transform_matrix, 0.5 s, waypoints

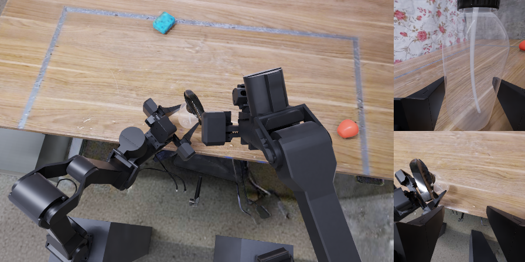R 301 -116 255, 46 22 -86, 21 -97 -13, 55. L 369 1 103, 74 -67 -8, -67 -72 -17, 55. Camera 71 -43 812, 34 2 -94, 12 -99 2
right matrix: 0.862 0.207 0.462 0.301 0.117 -0.969 0.217 -0.116 0.493 -0.133 -0.860 0.255; gripper: 0.055
left matrix: -0.052 -0.669 0.742 0.369 -0.178 -0.724 -0.666 0.001 0.983 -0.167 -0.082 0.103; gripper: 0.055

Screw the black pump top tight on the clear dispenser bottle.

right matrix: 0.828 0.179 0.532 0.300 0.072 -0.974 0.216 -0.130 0.556 -0.141 -0.819 0.264
left matrix: 0.044 -0.324 0.945 0.458 -0.060 -0.945 -0.321 0.115 0.997 -0.042 -0.061 0.136; gripper: 0.015
